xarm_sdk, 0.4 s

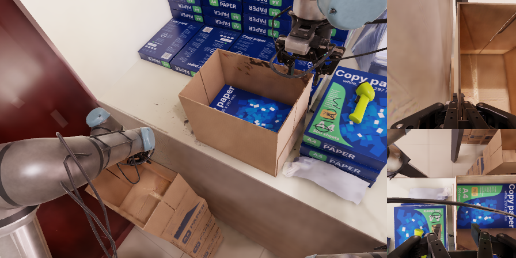R 433 -248 354, 0 0 -100, 71 70 0, 57. L 606 287 -75, -11 -23 -97, -73 67 -8, 5. Camera 3 -3 846, 60 6 -80, -19 -96 -22
right.set_servo_cartesian([433.1, -248.2, 354.3, 179.8, -0.2, 134.5])
right.set_gripper_position(556)
left.set_servo_cartesian([606.3, 287.0, -75.3, -175.1, -14.0, -133.8])
left.set_gripper_position(48)

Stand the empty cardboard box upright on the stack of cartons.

right.set_servo_cartesian([433.3, -248.2, 354.4, 179.8, -0.1, 134.5])
right.set_gripper_position(549)
left.set_servo_cartesian([611.9, 276.6, -109.2, -177.4, -13.4, -132.8])
left.set_gripper_position(0)
